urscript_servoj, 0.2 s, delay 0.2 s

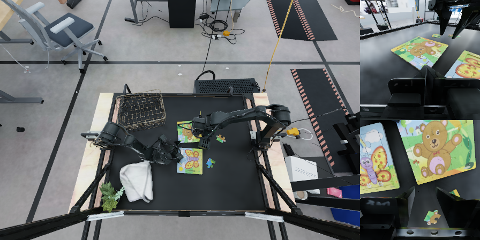R joints -7 103 64 -45 -2 8, 39 -130 40, -1 11 -99, 96 -26 -4, 44. L joints -16 124 46 38 -53 -33, 11 25 13, 62 -68 -39, -74 -68 0, 0. Camera -247 14 910, 42 0 -91, 0 -100 0
servoj([-0.1232, 1.7934, 1.1194, -0.7897, -0.0270, 0.1375]) # right
rq_move(116) # right
servoj([-0.2853, 2.1559, 0.8072, 0.6676, -0.9221, -0.5703]) # left
rq_move(255) # left

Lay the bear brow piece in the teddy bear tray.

servoj([-0.1492, 1.4828, 0.7544, -0.8299, -0.0096, 0.3975]) # right
rq_move(87) # right
